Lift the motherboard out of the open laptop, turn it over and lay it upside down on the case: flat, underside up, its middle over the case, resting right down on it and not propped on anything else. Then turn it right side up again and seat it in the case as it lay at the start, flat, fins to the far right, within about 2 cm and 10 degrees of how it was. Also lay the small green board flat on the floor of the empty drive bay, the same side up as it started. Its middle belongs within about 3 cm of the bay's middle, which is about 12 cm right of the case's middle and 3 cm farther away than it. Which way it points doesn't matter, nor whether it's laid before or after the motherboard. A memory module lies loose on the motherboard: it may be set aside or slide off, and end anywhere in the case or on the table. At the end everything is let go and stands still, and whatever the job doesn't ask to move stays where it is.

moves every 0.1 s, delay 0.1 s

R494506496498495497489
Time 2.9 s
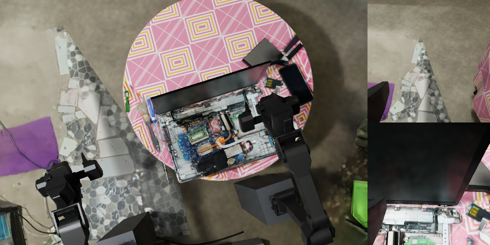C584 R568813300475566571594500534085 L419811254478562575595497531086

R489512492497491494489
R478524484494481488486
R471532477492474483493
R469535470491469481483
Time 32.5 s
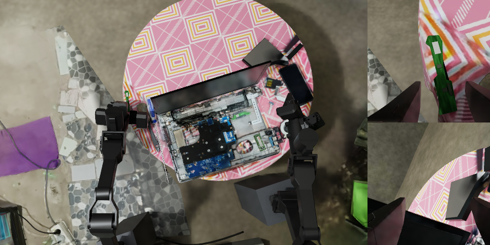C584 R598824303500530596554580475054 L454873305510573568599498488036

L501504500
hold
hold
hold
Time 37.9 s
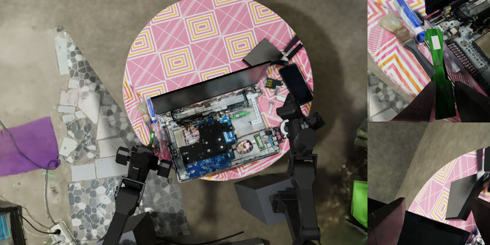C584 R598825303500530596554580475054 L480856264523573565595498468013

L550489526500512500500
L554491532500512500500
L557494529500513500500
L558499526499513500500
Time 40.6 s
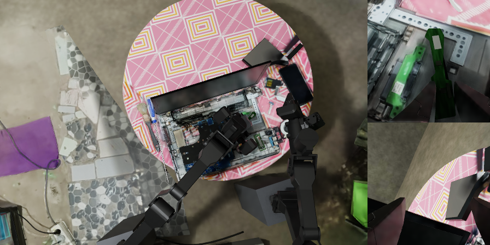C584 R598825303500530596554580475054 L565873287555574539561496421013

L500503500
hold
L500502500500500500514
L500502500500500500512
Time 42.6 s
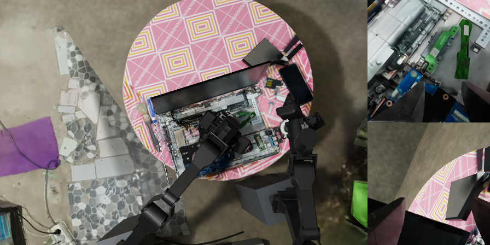C584 R598825303500530596554580475054 L550865286540581543580492440031

L454504496492474504500
L454502494494474504506
L453502492494474505500
L452501490495473505506
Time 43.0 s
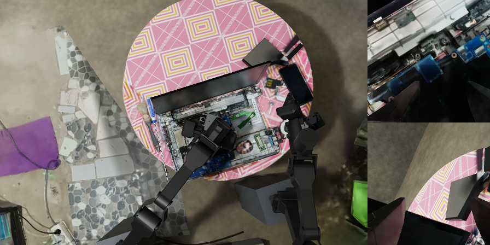C584 R598825303500530596554580475054 L531865284518587546596494474038

L450499489497473505500
L451498488498474505507
L452498486499475505500
L464498489500481504500
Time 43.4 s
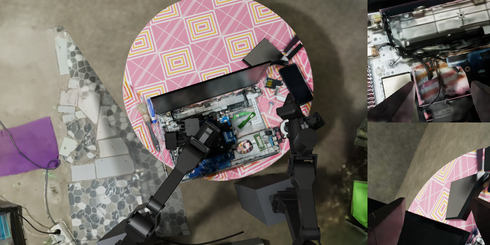C584 R598825303500530596554580475054 L512864279494589546599501510046

L475498492500487503500
L489499496500494501500
L496501498
hold
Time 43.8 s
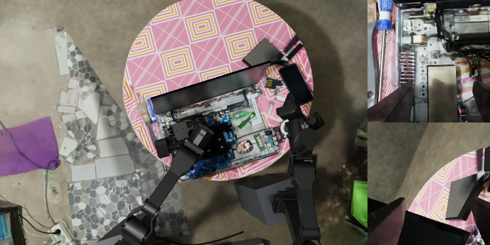C584 R598825303500530596554580475054 L503863276484588544596505526048

hold
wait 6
L500504501
L499508503
L497517505
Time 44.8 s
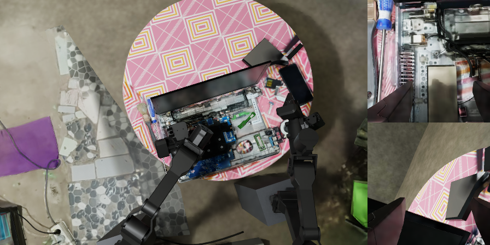C584 R598825303500530596554580475054 L503864276484588545596504526048

L496523506
L497524505500499500500
L497521504
L498514503
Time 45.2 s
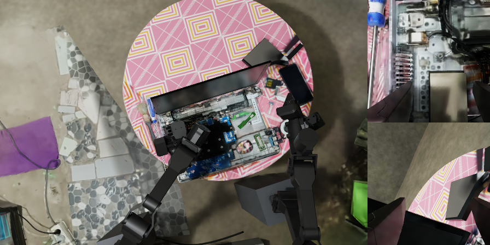C584 R598825303500530596554580475054 L501872278484588544596504526048

L499508502
L500504500
hold
L500501500500500500460
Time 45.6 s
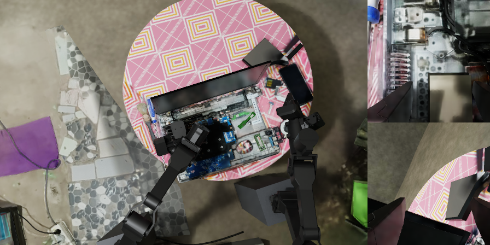C584 R598825303500530596554580475054 L501875278484588545596504527048

L499502501500500501460
L499500501500500500467
L500501500499500500473
L499502500500500500473
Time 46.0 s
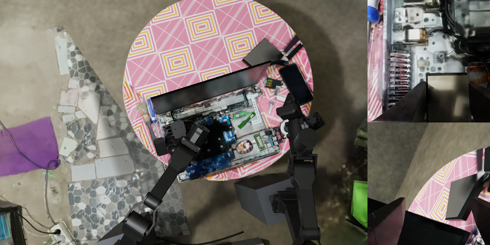C584 R598825303500530596554580475054 L501875278484588545596504527028

L500500500500500500473
hold
hold
hold
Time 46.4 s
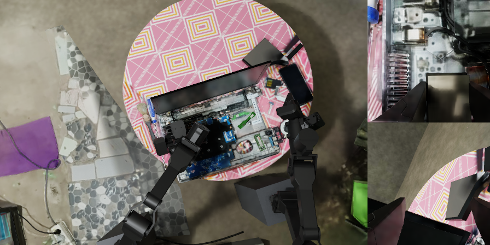C584 R598825303500530596554580475054 L501875278484588544596504527027

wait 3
L500496500
L500490500
L498482498501499496490
L498475497503498491490
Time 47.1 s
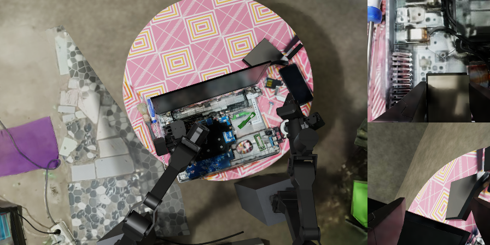C584 R598825303500530596554580475054 L501874278483588544596505527027

L496473493506497483490
L495475489507496478490
R491501500501497501500 L493477485508496475490
R482502499501495503500 L492476483509497474490
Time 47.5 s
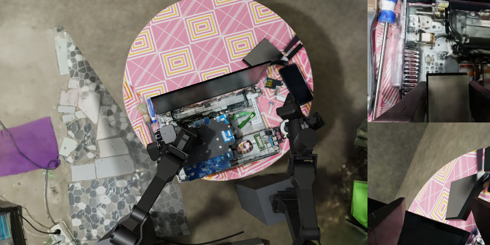C584 R598825303500529596554581476054 L499864275502587550593480531027

R463504496502489506500 L493478481509498474490
R449504493503484508500 L495479480510498475490
R442505488503481510500 L503482486512497476490
R440504484502481511500 L508485493513496476490
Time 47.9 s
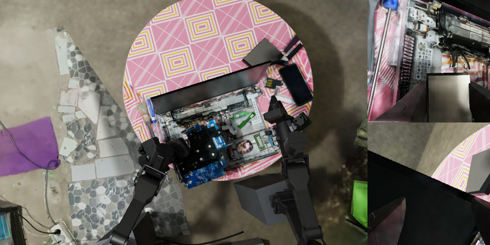C584 R582826301481525595550586487054 L497857267527574561578446531027

R442505479501481511500 L512486497513496476490
R443505475501480510500 L513486497512496476490
R447506470500480510500 L512484494512497476490
R447505466499479511500 L511481490512498476490
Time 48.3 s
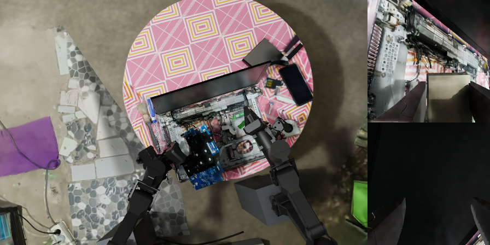C584 R558827293453518586538592501054 L501852266543551574555420524027

R451505461497480511500 L508479485512499475490
R454503458497480510500 L505477481511500475490
R459505454497479509500 L502476477510502475490
R462504451497478510500 L500475474510503476490
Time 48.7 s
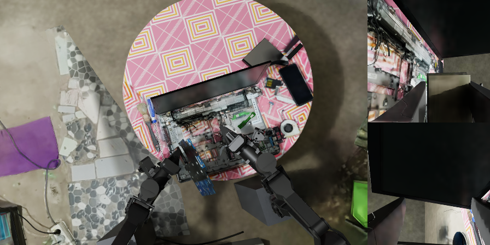C584 R538829277428512568523597507054 L504845260554523581524404511027

R466505446495478509500 L499480479508502482490
R470504444494478509500 L499486485506502488490
R476505445494479508500 L500492493503501494490
R481504446494480507500 L500497497
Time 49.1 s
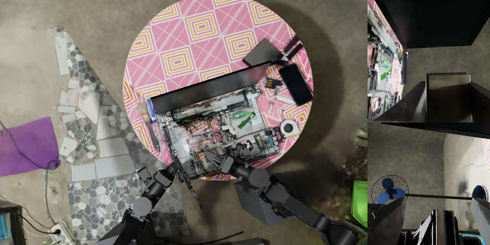C584 R525830256410504543508600506054 L505838253558502581502400501027

R488503459496485505500 L501498500
R492502472497489503500 L500498500
R497501488498495502500 L501497500
R499501496 L500497501
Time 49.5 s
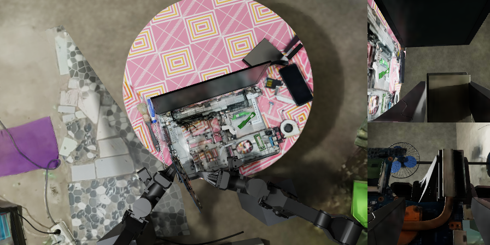C584 R520831241403499524500600501054 L505838253559502581501400501027

L500498501
hold
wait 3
R496502501500499499500
R492504503
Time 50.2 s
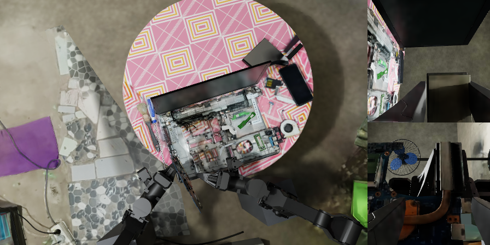C584 R520832241403500523500600500054 L505837253559501581501400501027

R485506506500497499500
R479508508499496498500
R477506507500496498500
R478504505500497499500
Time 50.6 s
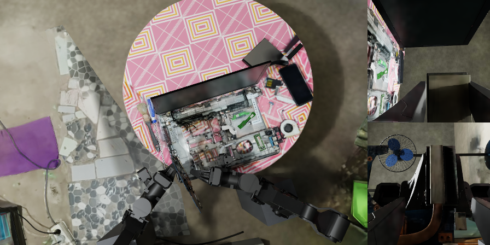C584 R513834243402502519502600499054 L505837253559501581501400501027

R485502503
R491502502
R496500501
hold
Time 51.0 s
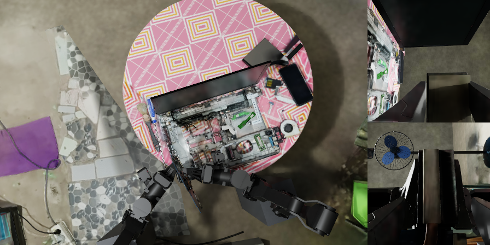C584 R508836244402503517503600499054 L505837253559501581501400501027

R500500500500500500460
R499499500500500500460
R499499500500500500460
R500500500500500500472
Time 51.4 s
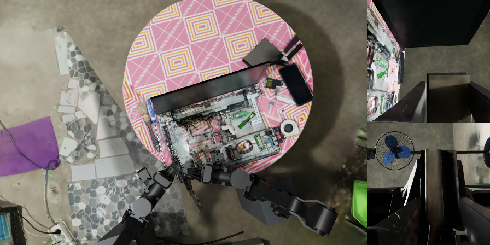C584 R507835244402503517503600499028 L505837253558501581501400501027

R500501500500500500473
R500500500500500500473
hold
hold
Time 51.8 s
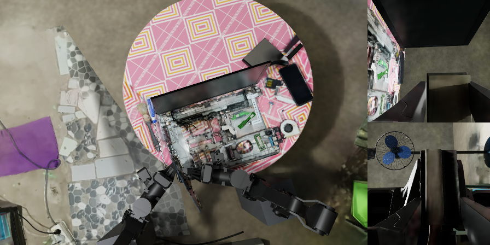C584 R507835244402503517503600499028 L505837253558501581501400501027

L499499500500500500527
L499499499500500500527
L499500499500500500525
hold
L495503493
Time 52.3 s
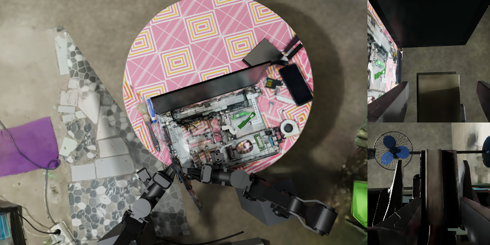C584 R507836244402504517504600499027 L505836253558500581500400500054

L489503487
L476503491499496505500
L465502499499491508500
R501503505502501497490 L454501517498485514500
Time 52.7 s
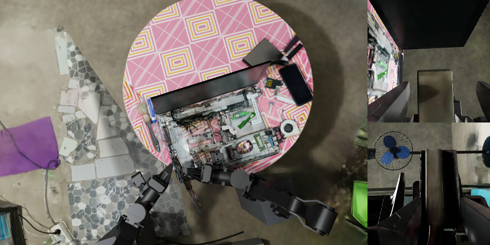C584 R507836244402504517503600499027 L498836249556502583503400500054

R501505510504503495490 L448501531498481517500
R505510520508505489490 L442498534497479519500
R508514527512506484490 L439496530496479519500
R514515531513506480490 L436496523493480519500
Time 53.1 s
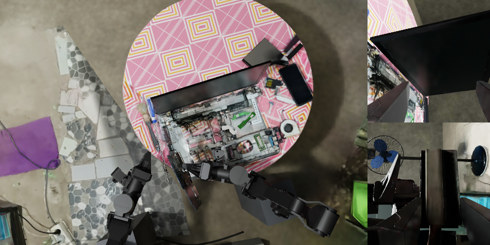C584 R509839250403512523514599506027 L476835261531514594525403506054

R517515530513506478490 L434496517492481519500
R523515528512505477490 L433495508491483518500
R526514525512503477490 L435494502490484517500
R532512522510501477490 L451496498491487513500
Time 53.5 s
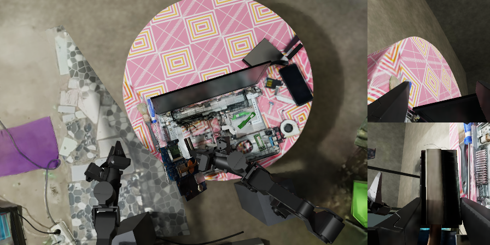C584 R517845262413536534544587521027 L449832266502529596545414525054

R535511518509500476490 L467497497494491509500
R538511514508499475490 L484500498497496504500
R538511512507498475490 L495501499
R533514517508499476490 L500502499
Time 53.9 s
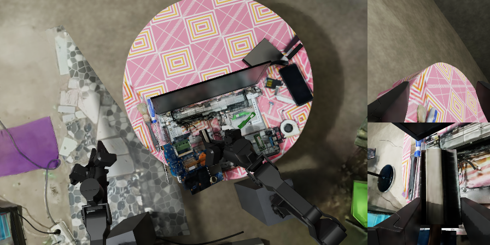C584 R531849269429559539570564530027 L437831266488534593550421535054

R527519519509500477490 L500502499
R522522522510501477490 L500502500
R520523524509501476490 L500503500
R520522523508501476490 L499502499
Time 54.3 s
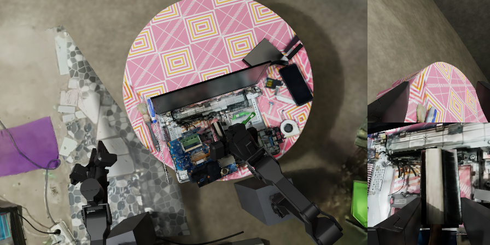C584 R542856277451574547587534537027 L438831266489534593551421535054

R521521520508500476490
R517522515506500481490
R513523510504499486490
R506518505502499494490
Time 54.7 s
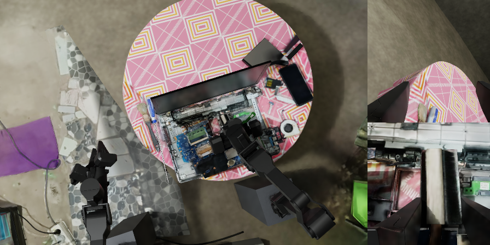C584 R549865284474580554592504539027 L437831266489535593550421536054

R502513501
R500507500
R500502499
hold
